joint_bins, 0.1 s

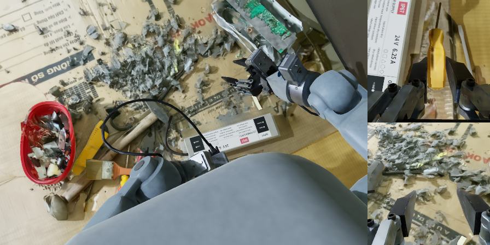R joints -84 49 23 92 23 -12 -22, 417 -285 133, 66 38 -64, 50 -87 0, 51. L joints 55 -74 32 -87 18 35 38, 213 -168 62, -1 -56 -83, -100 2 0, 20. Camera 82 1 1189, 24 -11 -96, -43 -90 0

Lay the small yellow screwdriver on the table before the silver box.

128 128 128 128 128 128 128 125 124 122 131 138 129 123 131 16
